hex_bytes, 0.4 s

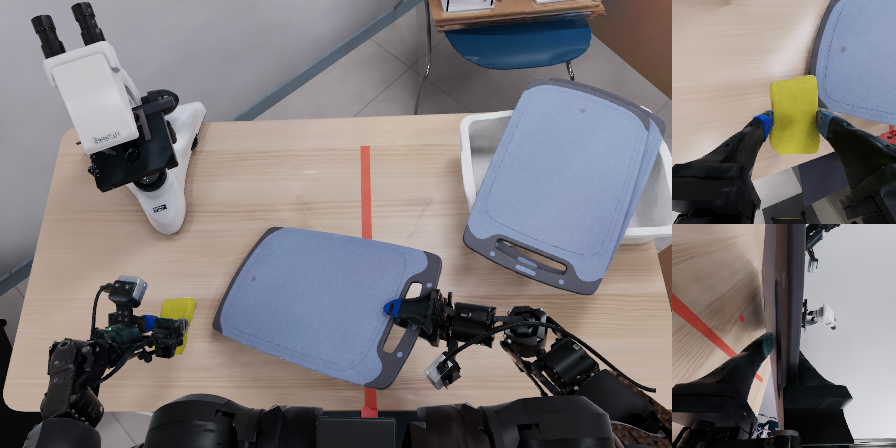R 34 825 216, -94 24 23, -22 -97 15, 10. L -334 905 222, 31 83 47, 95 -26 -17, 51. Camera 994, -5 91 40, 100 6 0

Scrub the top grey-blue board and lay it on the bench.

6AB7E688E7B348188DFFF72B56A6BA99E8B8913E45
